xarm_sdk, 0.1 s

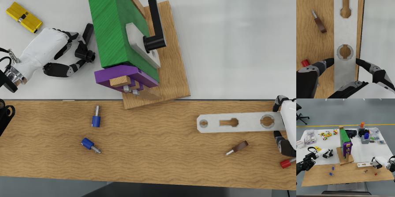R 346 -255 71, 5 32 -95, 98 16 11, 37, tips -3 107 205, -4 164 212, -13 120 143, -34 125 144, -52 130 146. L 457 193 21, 4 -62 -78, 96 -18 20, 23, tips 11 114 205, 12 157 210, 20 119 144, 41 125 145, 59 131 146. Camera 317 -162 859, 6 22 -97, 12 -97 -21
right.set_servo_cartesian([346.2, -254.7, 71.2, 173.6, -17.8, 101.3])
right.set_gripper_position(301)
right.move_thumb(-3.2, 106.7, 204.9)
right.move_index(-4.0, 164.1, 211.7)
right.move_middle(-12.8, 120.2, 143.4)
right.move_ring(-33.8, 124.5, 144.4)
right.move_little(-51.9, 130.4, 146.2)
left.set_servo_cartesian([456.5, 193.0, 20.6, 165.9, 36.2, 70.7])
left.set_gripper_position(183)
left.move_thumb(10.8, 113.8, 205.3)
left.move_index(12.2, 157.3, 210.0)
left.move_middle(20.2, 119.3, 144.0)
left.move_ring(40.6, 125.4, 144.9)
left.move_little(58.5, 130.7, 145.6)

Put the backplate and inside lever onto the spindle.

right.set_servo_cartesian([337.5, -224.3, 86.8, 170.8, -18.6, 106.1])
right.set_gripper_position(0)
left.set_servo_cartesian([453.8, 191.3, 47.6, 166.1, 37.3, 70.4])
left.set_gripper_position(0)
left.move_thumb(10.8, 113.3, 205.5)
left.move_index(12.2, 157.6, 210.1)
left.move_middle(20.2, 119.3, 143.8)
